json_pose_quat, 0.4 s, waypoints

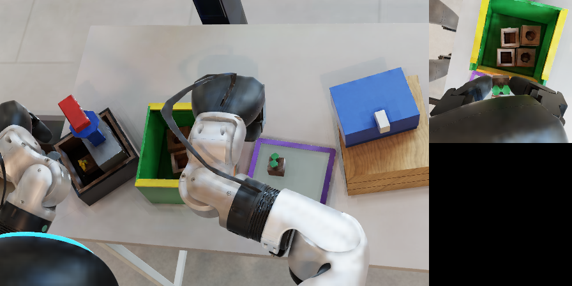R 341 7 121, -11 26 -96, 97 23 -5, 21, tips -20 75 128, -21 101 123, -51 43 53. L 326 261 106, 15 -22 -96, 78 62 -2, 26, tips 20 64 126, 15 91 124, 47 33 51. Camera 1 -199 854, 40 25 -88, 12 -97 -23
{"right": {"position": [0.341, 0.007, 0.121], "rotation": [0.125, -0.616, -0.775, -0.069], "gripper": 0.021, "thumb": [-0.020, 0.075, 0.128], "index": [-0.021, 0.101, 0.123], "middle": [-0.051, 0.043, 0.053]}, "left": {"position": [0.326, 0.261, 0.106], "rotation": [0.114, 0.430, 0.893, -0.067], "gripper": 0.026, "thumb": [0.020, 0.064, 0.126], "index": [0.015, 0.091, 0.124], "middle": [0.047, 0.033, 0.051]}}

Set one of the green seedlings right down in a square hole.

{"right": {"position": [0.338, 0.079, 0.106], "rotation": [0.124, -0.614, -0.776, -0.069], "gripper": 0.017, "thumb": [-0.020, 0.074, 0.128]}, "left": {"position": [0.325, 0.261, 0.106], "rotation": [0.114, 0.430, 0.893, -0.066], "gripper": 0.032, "thumb": [0.020, 0.065, 0.126], "index": [0.015, 0.092, 0.124]}}
